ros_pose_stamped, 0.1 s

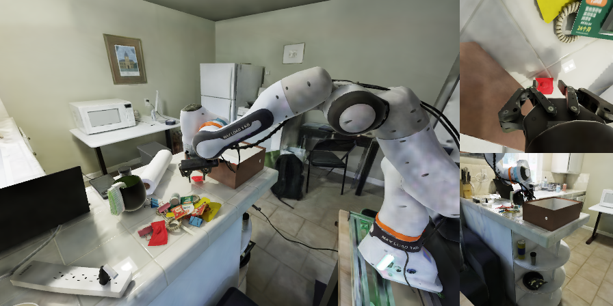R 732 152 21, 15 -17 -97, 69 73 -2, 59. Camera 262 676 471, 45 -79 -42, -86 -51 2
pose: {position: {x: 0.7323, y: 0.1516, z: 0.0209}, orientation: {x: 0.366, y: 0.924, z: -0.051, w: 0.103}}
gripper: {position: 0.0590}

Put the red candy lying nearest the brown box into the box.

pose: {position: {x: 0.7325, y: 0.1474, z: 0.0057}, orientation: {x: 0.362, y: 0.925, z: -0.054, w: 0.106}}
gripper: {position: 0.0186}
